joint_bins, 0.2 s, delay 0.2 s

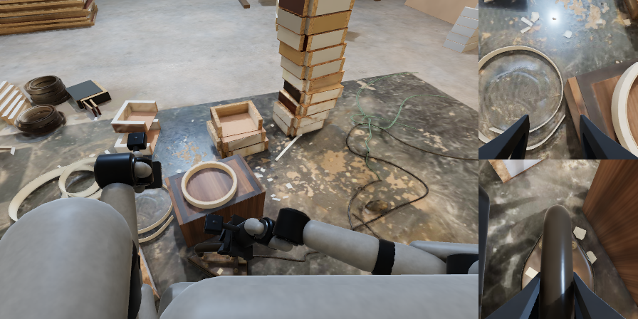R joints -11 29 -63 -108 -9 38 -32, 338 111 112, 2 62 -78, 100 -3 0, 25. L joints 15 13 17 -135 6 82 -9, 493 315 222, 60 8 -80, 13 -99 0, 44. Torso joints 23. Base. Camera 65 61 740, 69 0 -72, 0 -100 -1

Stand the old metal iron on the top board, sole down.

124 132 127 116 132 139 127 0 134 134 142 127 132 118 118 126 128 128 128 128
